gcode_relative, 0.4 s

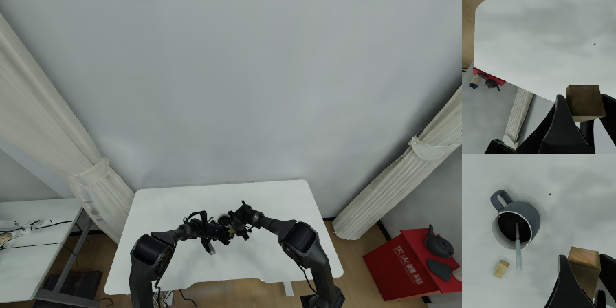R 325 -26 181, 13 11 -99, -86 -48 -16, 35. L 307 12 179, 13 -65 -75, 84 47 -26, 38. Camera -43 17 1117, 68 -4 -73, -8 -100 -1

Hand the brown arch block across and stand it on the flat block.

T1 G91 G1 X0.4 Y-0.1 Z0.1 A0.0 B-0.1 C-0.2 S15.7
T2 G91 G1 X0.3 Y-0.5 Z0.3 A0.0 B-0.2 C0.0 S12.2
